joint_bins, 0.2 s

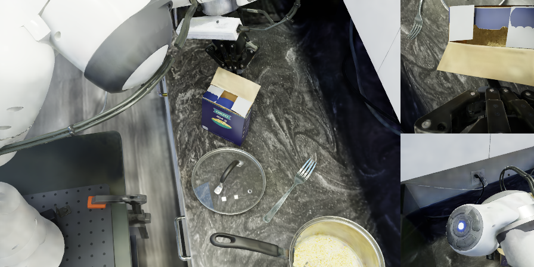R joints 1 34 43 -112 -54 114 21, 487 300 128, 17 -41 -90, -75 53 -38, 0. Camera 286 -337 943, 9 52 -85, 98 -18 0

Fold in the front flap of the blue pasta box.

122 118 132 119 133 130 125 0
